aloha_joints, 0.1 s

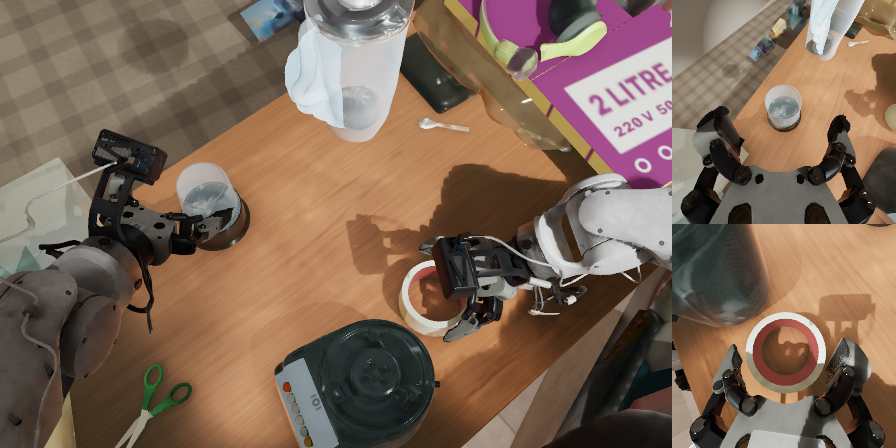R joints -126 20 107 -113 -20 -30 4, 379 -205 33, 26 72 -64, 94 -34 0, 119. L joints 148 67 -133 -78 -26 -11 1, 618 27 152, 56 -66 -50, -76 -64 0, 120. Camera 205 45 847, 37 -21 -90, -50 -87 0
[2.585, 1.171, -2.319, -1.369, -0.462, -0.200, 0.017, 1.00, -2.203, 0.343, 1.863, -1.966, -0.350, -0.531, 0.066, 0.99]

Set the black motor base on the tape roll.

[2.585, 1.171, -2.319, -1.369, -0.462, -0.200, 0.017, 1.00, -2.193, 0.339, 1.862, -1.967, -0.344, -0.536, 0.072, 1.00]
